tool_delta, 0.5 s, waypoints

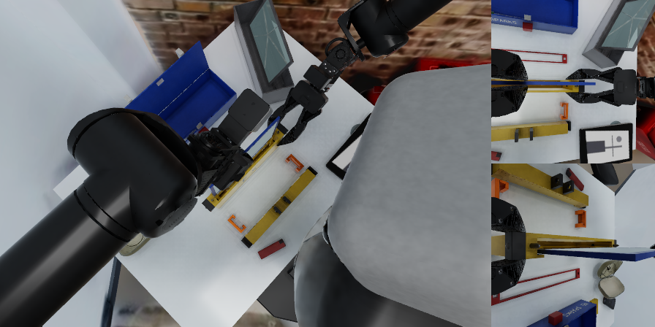R 78 776 219, -57 56 -60, -73 0 69, 30. L -6 625 142, 28 91 29, 73 0 -69, 5. Camera 854, 0 98 19, 100 0 0

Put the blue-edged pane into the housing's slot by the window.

R500500500500500500496 L498501507500500500495
